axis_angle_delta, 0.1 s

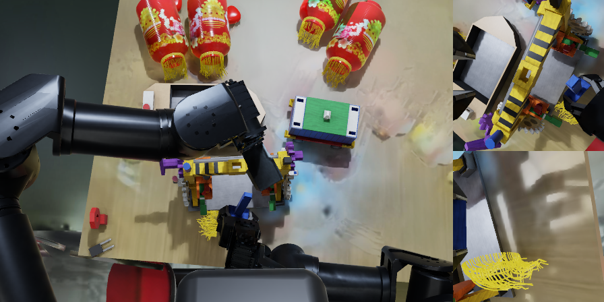R 266 -6 82, 52 1 -86, 19 97 13, 50. L 408 22 276, 12 12 -99, -48 88 5, 36. Camera 155 20 1162, 24 0 -97, 0 -100 0

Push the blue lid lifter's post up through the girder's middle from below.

right position: 0.9 0.3 -0.9; rotation: -0.36 -0.71 0.61 6.5; gripper: 0.7
left position: 0.0 0.0 0.0; rotation: 0.76 -0.49 0.43 0.2; gripper: 3.8
